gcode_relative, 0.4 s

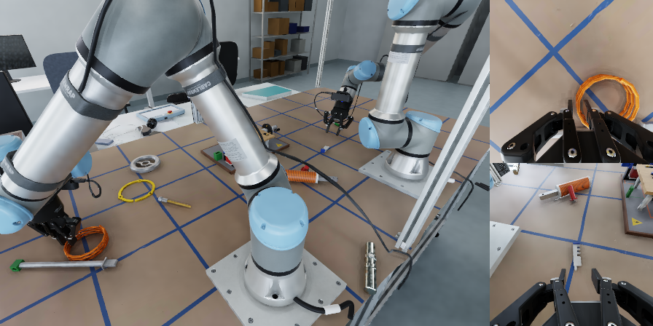R 333 -350 71, -15 57 -81, 97 25 0, 48. L 444 755 29, 4 -4 -100, -66 -75 0, 23. Camera -235 641 579, 66 -52 -54, -63 -78 -1

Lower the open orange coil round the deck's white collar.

T1 G91 G1 X0.0 Y0.0 Z0.0 A0.0 B0.0 C0.0 S47.1
T2 G91 G1 X0.1 Y-0.7 Z-3.7 A0.0 B0.0 C0.0 S24.1
